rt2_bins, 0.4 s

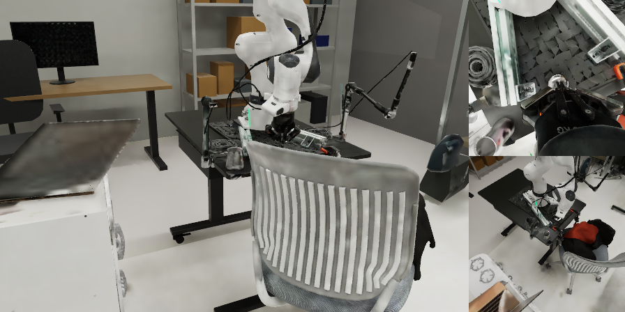R 31 237 175, -11 -28 -95, -91 41 -2, 5. Camera 662 1463 639, -32 -88 -35, -94 34 0

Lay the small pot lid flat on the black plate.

0 128 128 128 128 128 128 254
